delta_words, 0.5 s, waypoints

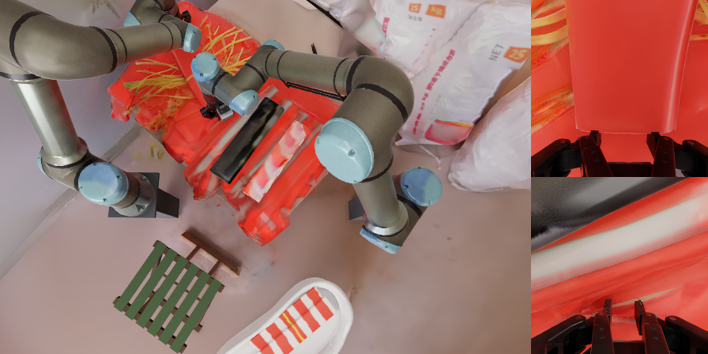R -158 1049 465, 0 100 0, -87 0 -49, 30. L -344 1055 797, -8 98 16, -87 0 -50, 55. Camera 1084, 0 98 22, 100 0 0

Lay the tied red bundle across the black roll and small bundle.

R left 1 up 29 away 3 tipaway 0 L right 3 up 27 near 2 tipaway 0 close 1
